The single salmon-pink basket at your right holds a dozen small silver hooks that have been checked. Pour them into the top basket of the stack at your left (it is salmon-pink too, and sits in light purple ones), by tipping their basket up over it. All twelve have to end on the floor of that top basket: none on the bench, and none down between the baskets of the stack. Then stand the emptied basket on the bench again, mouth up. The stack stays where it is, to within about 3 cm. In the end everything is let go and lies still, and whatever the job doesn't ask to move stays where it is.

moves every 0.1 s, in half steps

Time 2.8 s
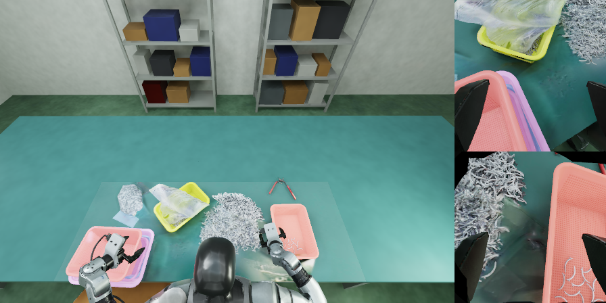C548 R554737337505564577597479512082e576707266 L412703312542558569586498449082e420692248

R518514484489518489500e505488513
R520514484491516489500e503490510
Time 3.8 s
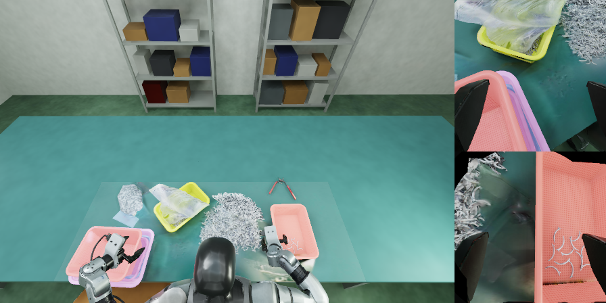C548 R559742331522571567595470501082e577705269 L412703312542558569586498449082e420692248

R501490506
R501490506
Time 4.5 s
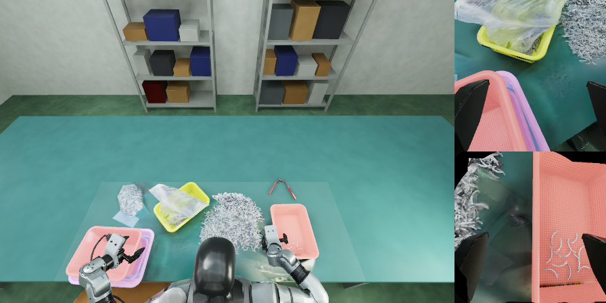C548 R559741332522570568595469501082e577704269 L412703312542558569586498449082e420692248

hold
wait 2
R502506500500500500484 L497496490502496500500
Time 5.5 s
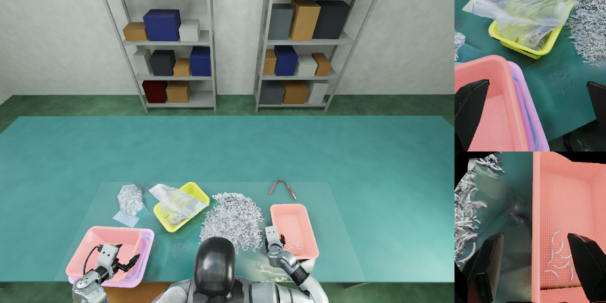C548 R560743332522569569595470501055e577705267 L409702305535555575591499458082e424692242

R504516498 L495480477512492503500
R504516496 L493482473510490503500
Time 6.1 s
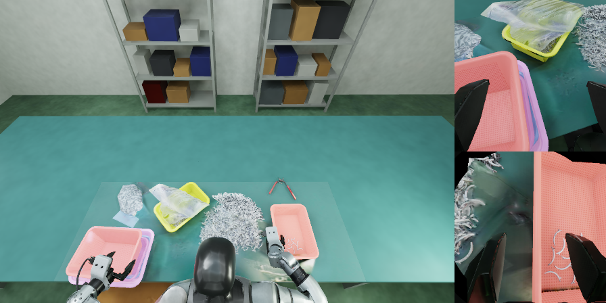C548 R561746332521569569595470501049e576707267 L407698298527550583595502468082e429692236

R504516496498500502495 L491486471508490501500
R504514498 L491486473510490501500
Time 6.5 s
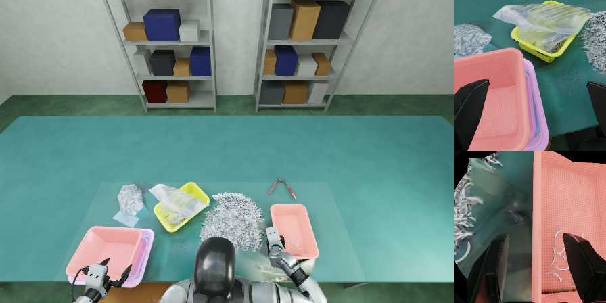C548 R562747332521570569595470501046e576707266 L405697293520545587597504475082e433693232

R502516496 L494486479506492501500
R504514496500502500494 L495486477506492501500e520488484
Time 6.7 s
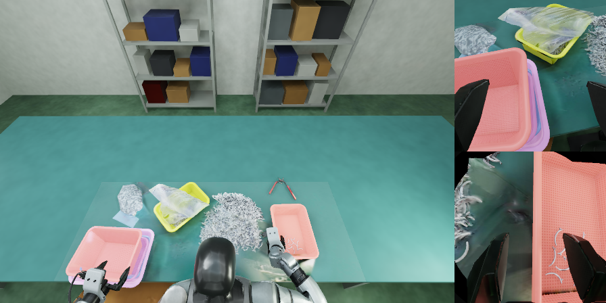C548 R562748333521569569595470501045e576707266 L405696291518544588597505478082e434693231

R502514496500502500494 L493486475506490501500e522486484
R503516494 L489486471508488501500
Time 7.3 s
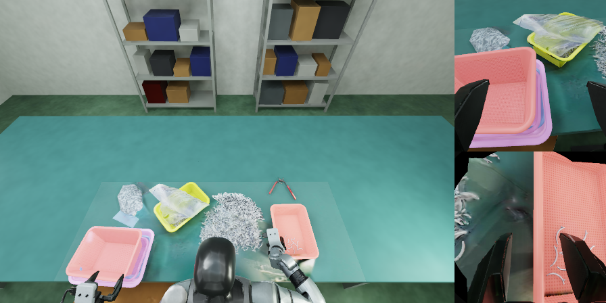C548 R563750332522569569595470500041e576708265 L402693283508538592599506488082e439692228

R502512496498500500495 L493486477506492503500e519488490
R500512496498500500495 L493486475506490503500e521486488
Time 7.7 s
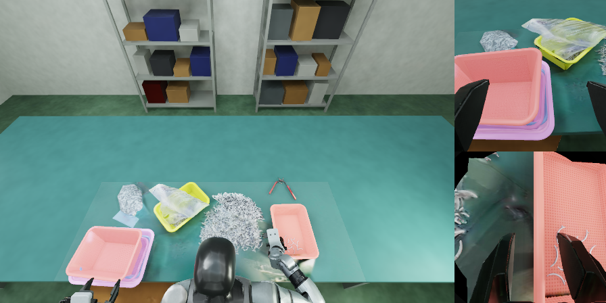C548 R563751332522569569595469500036e575709265 L401691279502534594600507495082e442692226

R502514496 L489486471508488501500
R500514496 L490484469508488501500
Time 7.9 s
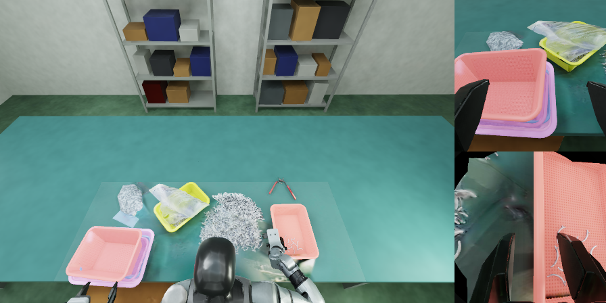C548 R564752333522569569595469500036e575709265 L400691276498532595600506499082e443692226

R500512496 L493486475506492503500
R501512494 L493486477506492503500
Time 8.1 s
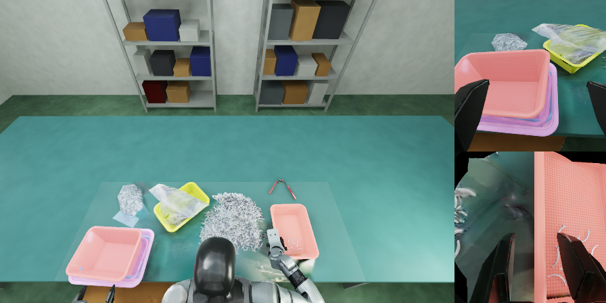C548 R564753332522569569595469500036e575709265 L399690274496530595600506502082e444692225

R500510496 L493484475506490503500e517486494
R500512496 L492484469508488503500e519484494
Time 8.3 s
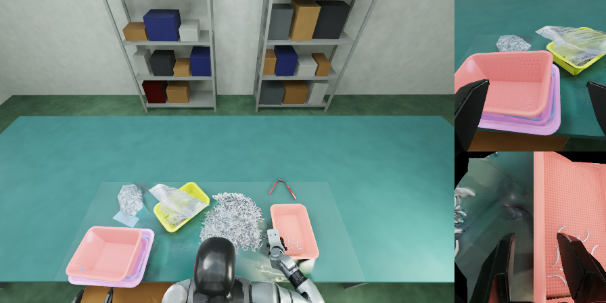C548 R564753332522569569595469500036e575709265 L398689272494528596600507505082e445692225

R500514496 L491486473506490501500
R500510496498500502465 L494490483504494500500
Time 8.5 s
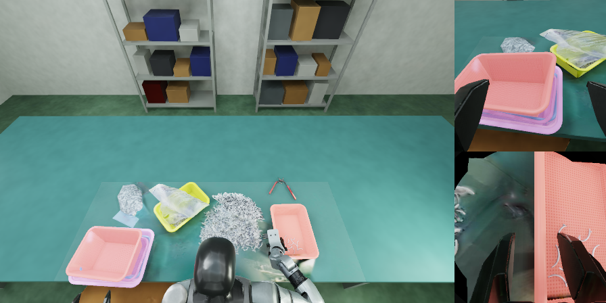C548 R564753332522569569595469500036e575710265 L398688270490526596599507508082e447691224

R498508496498500502465 L497494494
R498506496498500502479 L500496498
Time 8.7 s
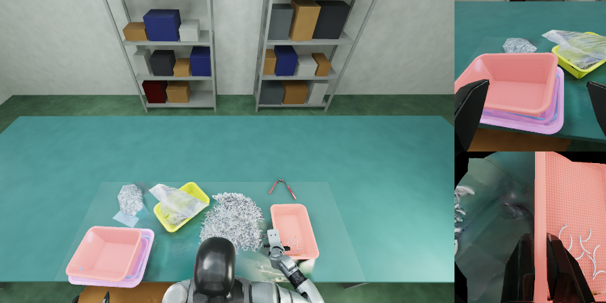C548 R564754332522569569595470500009e575710265 L397688269489525596599507510082e447690224

R498506496498500502493
R498506496498500502493
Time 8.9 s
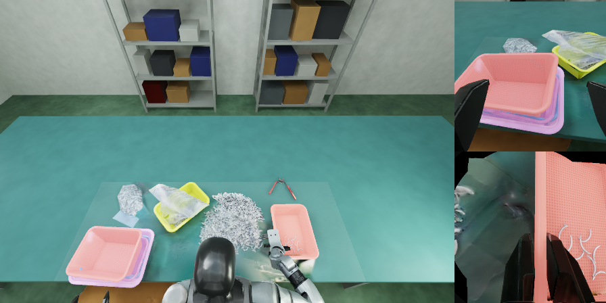C548 R564754332522569569595470500009e575710265 L397687269489525596599507510082e447690224

R498506496498500502493
R498506496
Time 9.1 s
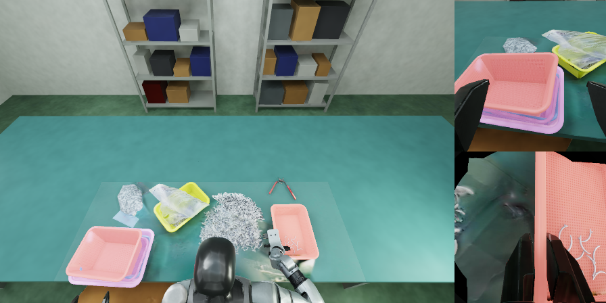C548 R564754332522569569595470500009e575710265 L397687269489526596599507510082e447690224

R498504496
R500492500
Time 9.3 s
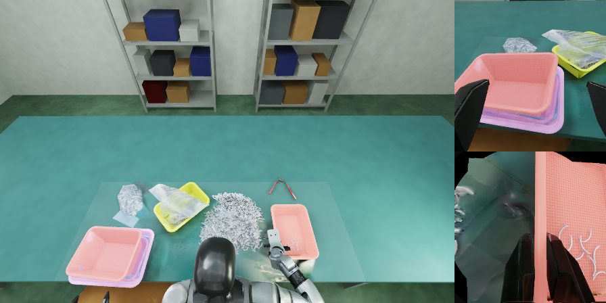C548 R564754332522569569595470500009e575710265 L397687269489526596599507510082e447690224

R500480502
R499472506
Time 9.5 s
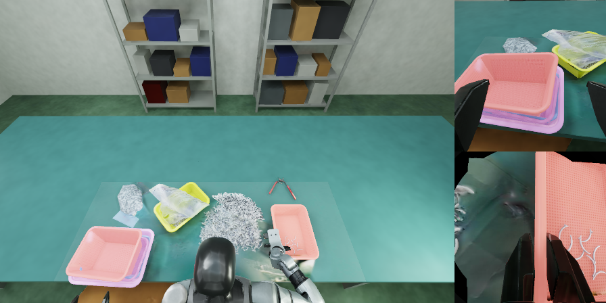C548 R564753332522571567596471500009e575709265 L397687269489526596599507510082e447690224

R499466510
R500468514
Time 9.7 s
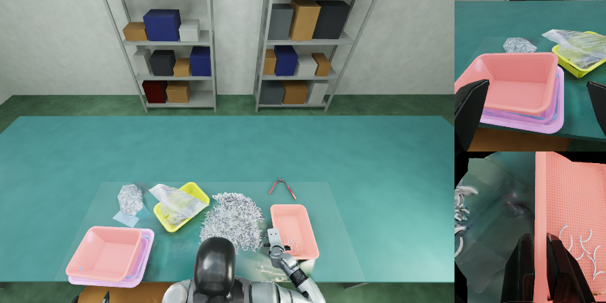C548 R564752332521572566596472501009e576708266 L397687269489526596599507510082e447690224

R502468514504498496493
R504468515504500496493
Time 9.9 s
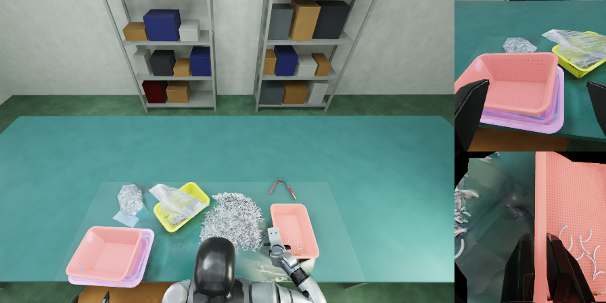C548 R564750333520572566596472501009e576707266 L397687269489526596599507510082e447690224

R504466515504500496493
R502466514506500497493 Le506488499
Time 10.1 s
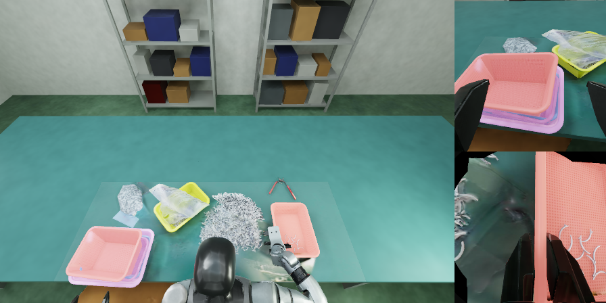C548 R564748333521572566596472501009e576707267 L397687269489526596599507509082e447689224

R502468514506500497493 Le506486499
R502470514506500497493
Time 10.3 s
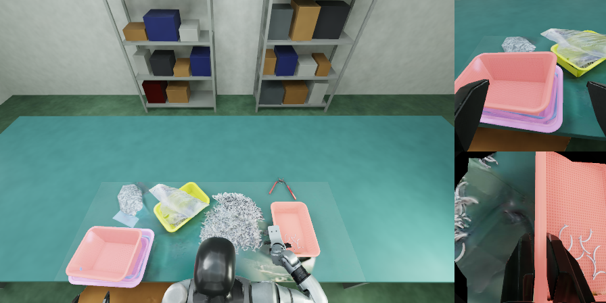C548 R563747333520572567596472501009e577706267 L398687269490526596599507509082e447688224

R504472515
R505474513
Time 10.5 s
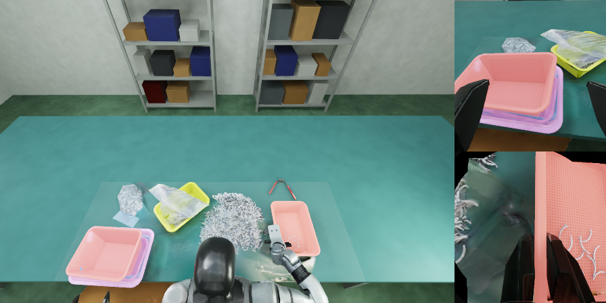C548 R563746334520572567596472501009e577705268 L398687269490526596599507509082e447688224

R505474513
R505474511
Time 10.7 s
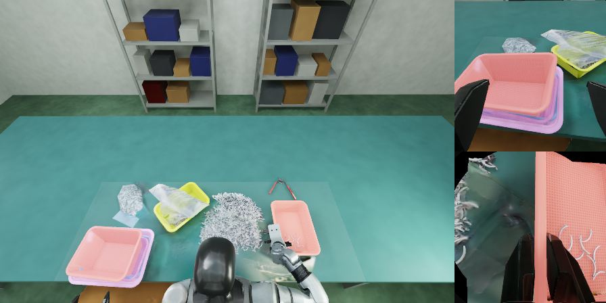C548 R564745334520572567596472501009e577705268 L398687269490526596599507509082e447688224

R503474512
R503476512
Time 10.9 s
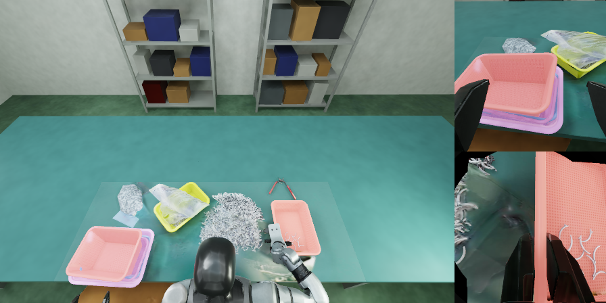C548 R563744334520572567596472501009e577704268 L398687269490526596599507509082e447688224

R503476512
R505478511
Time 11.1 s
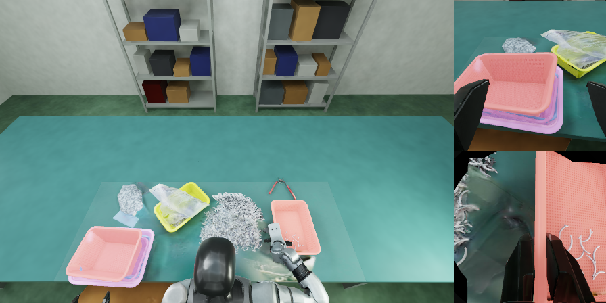C548 R563743335520572567596472501009e577704269 L398687269489526596599507509082e448688224

R505476511 Le506488499
R505476511 Le506488499
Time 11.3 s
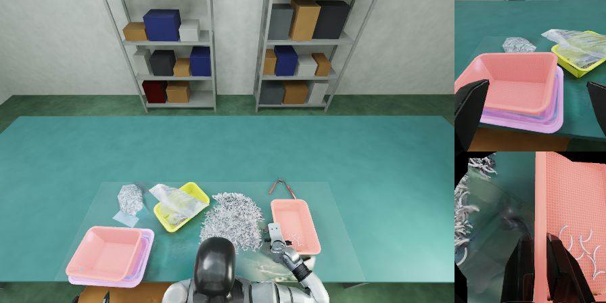C548 R563743335520572567596472501009e577704269 L398687269489526596599507509082e448687224

R505476513
R505476513
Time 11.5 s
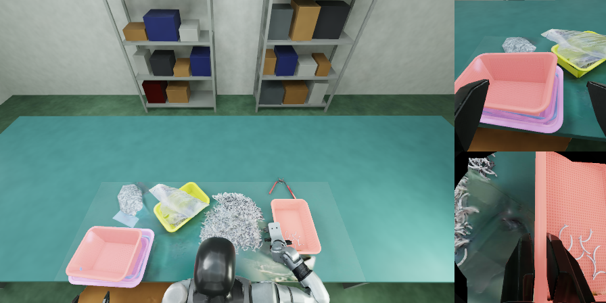C548 R563742335520572567596472501009e578703269 L398687269489526596599507509082e448687224

R505476513
R507478511
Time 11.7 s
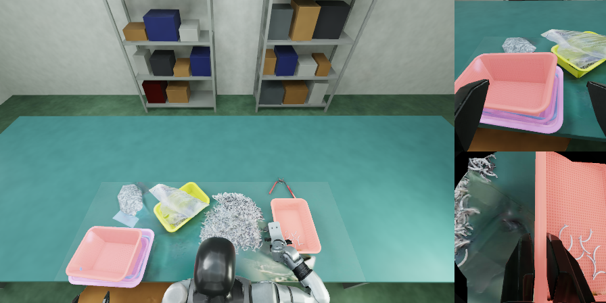C548 R563741335520572567596472502009e578703270 L398687269489526596599507509082e448687224

R507480511
R507484509
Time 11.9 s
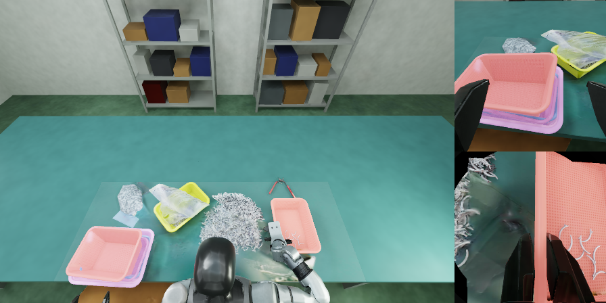C548 R563741335520572567596472502009e578702270 L398687269489526596599507509082e448687224

R507484509
R507484509
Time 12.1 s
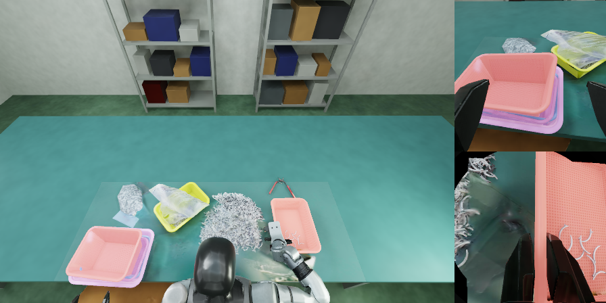C548 R563740335520571567596472501009e578702270 L398687269489526596599507509082e448687224

R507486509
R505488509
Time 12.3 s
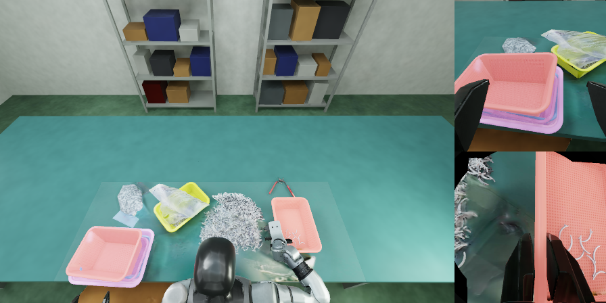C548 R564740336521571568596471501009e578702270 L398687269489526596599507509082e448687224

R503492506
R502496502
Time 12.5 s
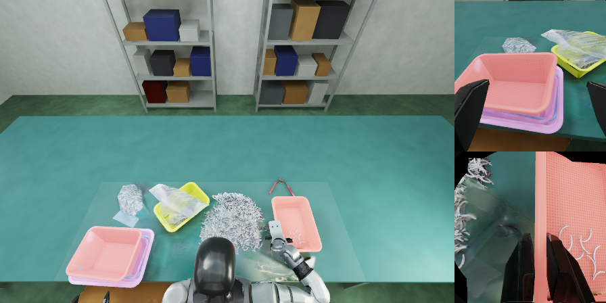C548 R564739336521570568596470501009e578702270 L398687269489526596599507509082e448687224

hold
hold
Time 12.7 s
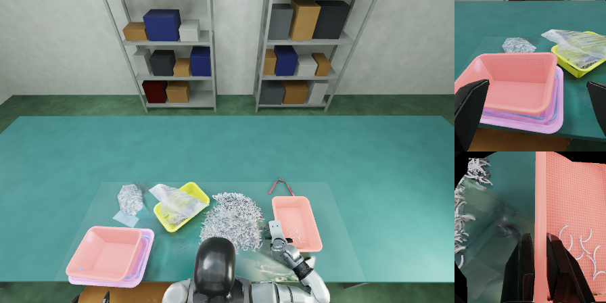C548 R564739336522570569595470500009e578702270 L398687269489526596599507509082e448687224

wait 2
R498500502e500500502
R493500509502496504493e499502506
R484498520505494509493e499506510
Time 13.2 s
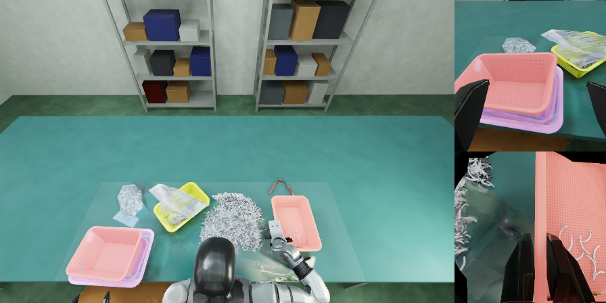C548 R563738337520569569596471501009e578702271 L398687269489526596599507509082e448687224

R474496533509490511493e496510516
R464490546514488516493e493516523
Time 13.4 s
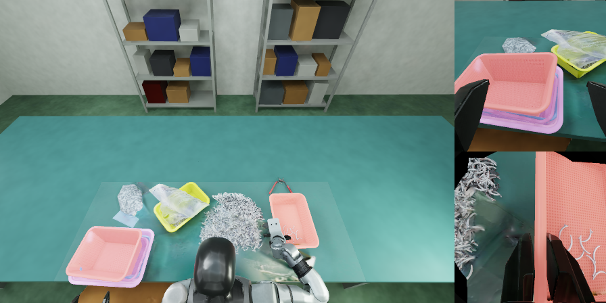C548 R561737341515568572597475503009e577703272 L398687269489526596599507509082e448687224

R453488555516482518493e491520527
R442482562518478520493e488520533
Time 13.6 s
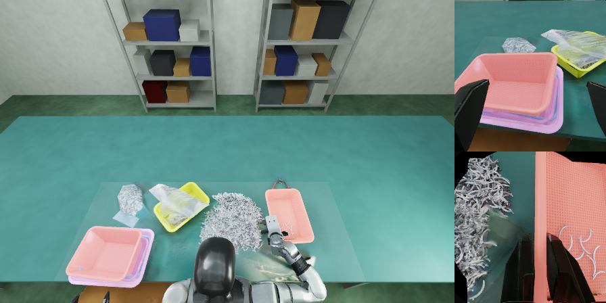C548 R556736346507564576598480508009e577704275 L398687269489526596599507509082e448687224

R430474568522472521493e487518541
R417466571522466521493e482518546
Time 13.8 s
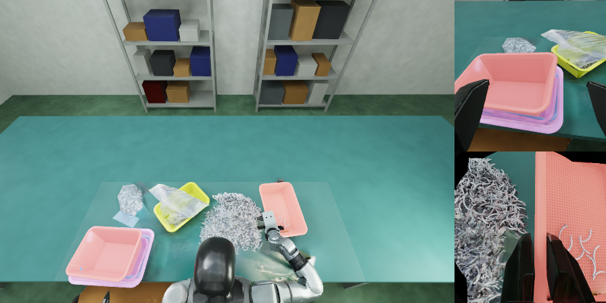C548 R550733352496559581598486515009e575706279 L398687269489526596599507509082e448687224

R405458571524460521493e480516552
R393450568526454517493e475512559
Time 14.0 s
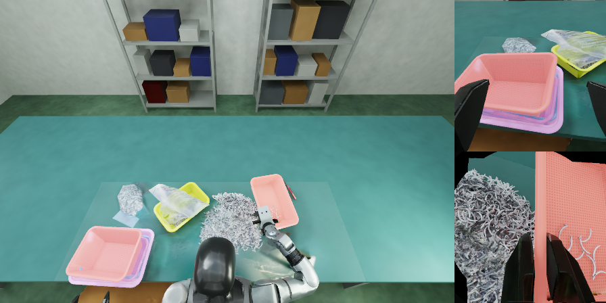C548 R544730357486554583597490523009e574707282 L398687269489526596599507509082e448687224

R382444561527448513493e470508563
R369436553529442507493e466502568
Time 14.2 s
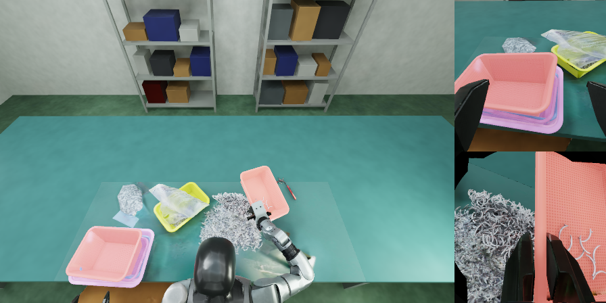C548 R531723363467544584591492540009e571708289 L398687269489526596599507509082e448687224

R360430540530436502493e462494570
R352428523531432496493e455484571
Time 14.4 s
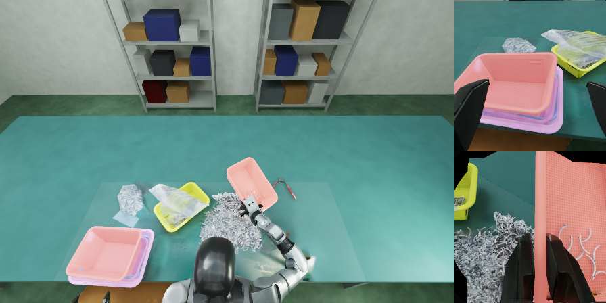C548 R518717367451536579582488556009e567707296 L398687269489526596599507509082e448687224

R348430506530428487493e451476571
R346436488531426479493e446468568
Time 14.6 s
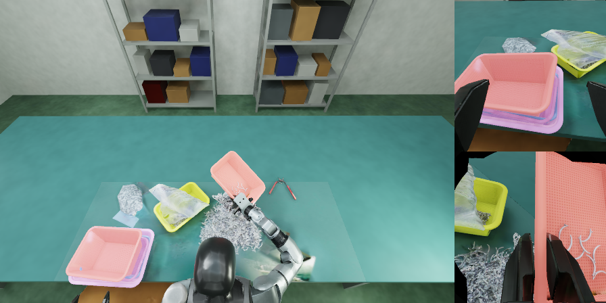C548 R505710368435531570567480571009e563705302 L398687269489526596599507509082e448687224

R350444472532424470493e442462564
R360456457533426462493e439454557
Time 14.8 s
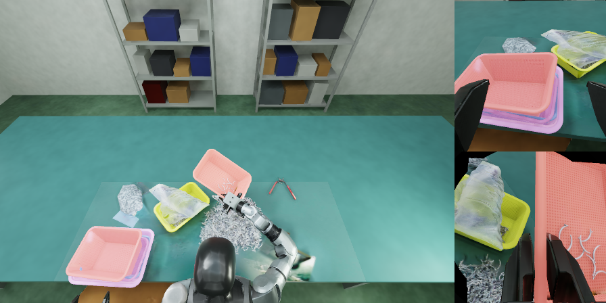C548 R492705365423531556547467582009e558701307 L398687269489526596599507509082e448687224

R377468449534428454493e438446551
R392482443533432445493e437442543
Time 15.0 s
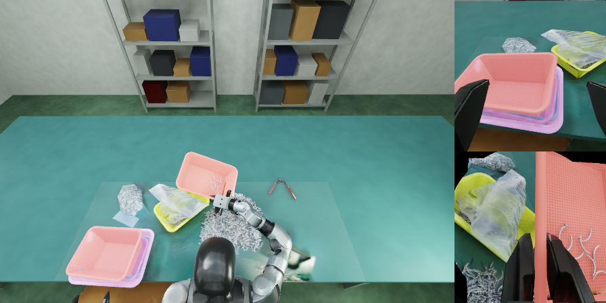C548 R481702360417537542523454586009e553696312 L398687269489526596599507509082e448687224

R410492443534436437493e433438536
R428500447536444432493e432434526
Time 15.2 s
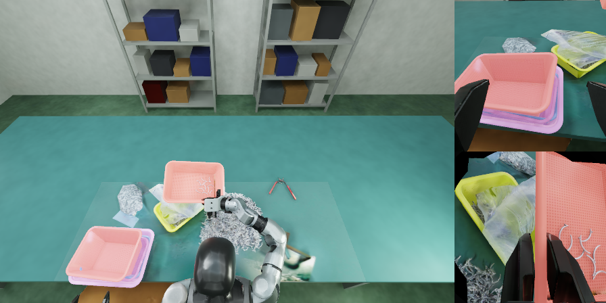C548 R473700355418548530497444583009e547691315 L398687269489526596599507509082e448687224

R451508456537452428493e435434519
R470512466537460428493e439436509
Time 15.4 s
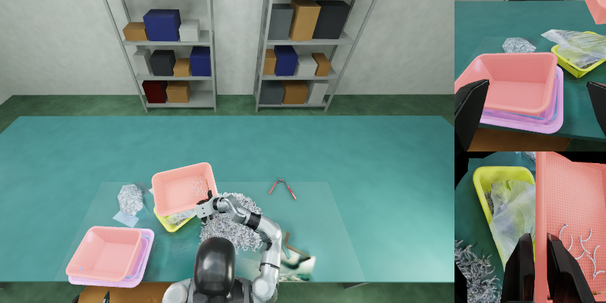C548 R468701350425562524472438574009e542685316 L398687269489526596599507509082e448687224

R486510478535468428493e441440503
R501504490535478428493e444442495
